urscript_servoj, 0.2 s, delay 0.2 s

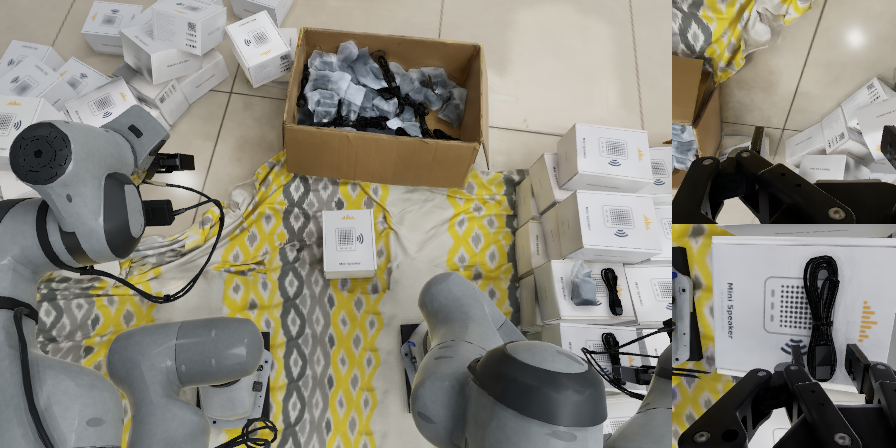R joints -54 -34 -50 -151 -21 113 101, -71 -573 207, 12 20 -97, -7 -98 -21, 38. L joints 3 -62 8 -162 5 125 8, 343 310 377, 43 2 -90, 0 100 2, 87. Camera -42 -7 1080, 33 -1 -94, -5 -100 -1
servoj([-0.9417, -0.5894, -0.8769, -2.6380, -0.3677, 1.9724, 1.7609]) # right
rq_move(145) # right
servoj([0.0517, -1.0880, 0.1412, -2.8255, 0.0898, 2.1818, 0.1389]) # left
rq_move(1) # left

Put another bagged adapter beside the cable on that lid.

servoj([-0.9638, -0.6870, -0.7610, -2.5284, -0.3302, 1.7619, 1.7940]) # right
rq_move(133) # right
